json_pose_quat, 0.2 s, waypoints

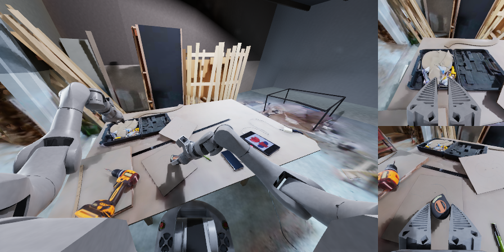R 337 111 63, 39 50 -77, 79 -61 0, 63. L 568 547 205, 62 25 -75, 39 -92 0, 33. Base. Camera -114 28 612, 84 0 -55, 0 -100 -1
{"right": {"position": [0.337, 0.111, 0.063], "rotation": [0.149, -0.844, -0.416, -0.303], "gripper": 0.063}, "left": {"position": [0.568, 0.547, 0.205], "rotation": [0.069, -0.916, -0.184, -0.350], "gripper": 0.033}, "base": [0.000, 0.000, 0.000]}

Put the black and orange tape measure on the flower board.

{"right": {"position": [0.329, 0.131, 0.065], "rotation": [0.149, -0.843, -0.419, -0.304], "gripper": 0.057}, "left": {"position": [0.568, 0.548, 0.205], "gripper": 0.034}}
